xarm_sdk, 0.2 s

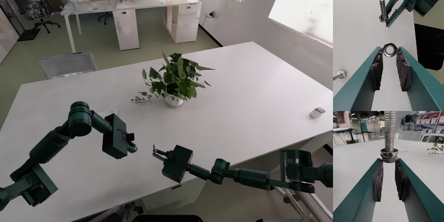R 426 55 121, 47 87 -15, 88 -48 0, 16. L 400 156 223, 7 -37 -93, -98 -20 1, 19. Base. Camera 59 2 853, 66 0 -75, 0 -100 0
right.set_servo_cartesian([425.6, 55.4, 121.5, -178.1, -81.5, 59.6])
right.set_gripper_position(175)
left.set_servo_cartesian([399.8, 155.5, 223.1, 179.5, -22.0, -78.2])
left.set_gripper_position(198)
base.move(0.0, 0.0, 0.0)

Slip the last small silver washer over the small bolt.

right.set_servo_cartesian([422.4, 58.4, 123.0, -179.0, -81.6, 60.8])
right.set_gripper_position(0)
left.set_servo_cartesian([421.6, 111.2, 235.5, 180.0, -23.2, -79.6])
left.set_gripper_position(147)
